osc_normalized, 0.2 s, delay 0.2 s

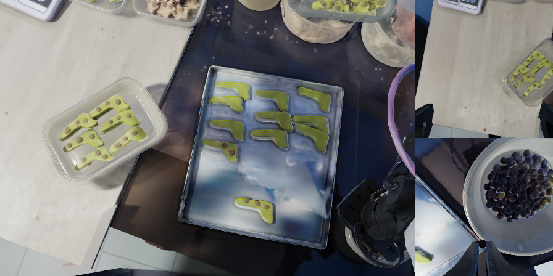R 252 -298 82, 0 0 -100, -59 -81 0, 6. L 278 300 328, 47 2 -88, 2 -100 -1, 90. Camera 156 -74 756, 26 6 -96, 21 -98 0

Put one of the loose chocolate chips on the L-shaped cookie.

[0.065, 0.157, -0.013, -0.008, -0.001, -0.118, 0.95, 0.000, 0.000, 0.000, 0.000, 0.000, 0.000, -1.00]
